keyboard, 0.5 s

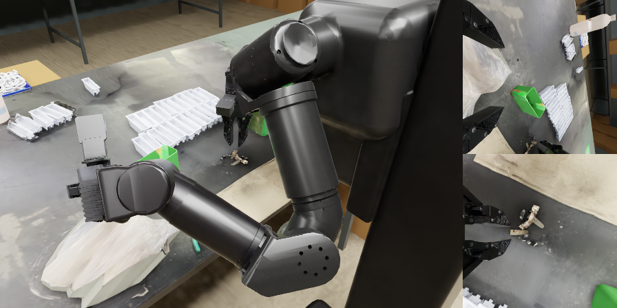R 15 699 1050, -1 100 0, -95 -1 33, 24. L -267 535 638, -23 59 77, 96 0 28, 103. Camera 740, 0 58 81, 100 0 0

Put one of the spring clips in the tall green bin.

R> a1 f6 s2 x3
